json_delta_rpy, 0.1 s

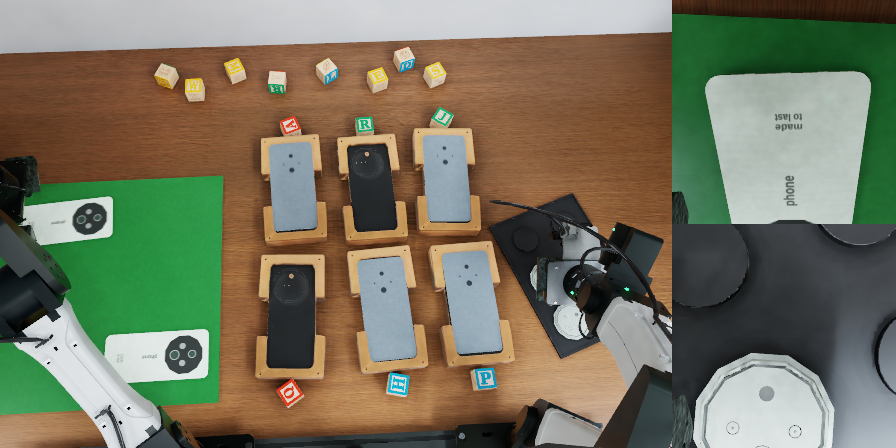R 263 -347 43, 50 -7 -86, -4 -100 6, 67. L 395 519 47, -1 -2 -100, 100 8 -1, 91. Camera 17 32 916, 36 -2 -93, -4 -100 0

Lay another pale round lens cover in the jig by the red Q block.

{"right": {"position": {"x": -0.4, "y": 0.3, "z": -0.2}}}
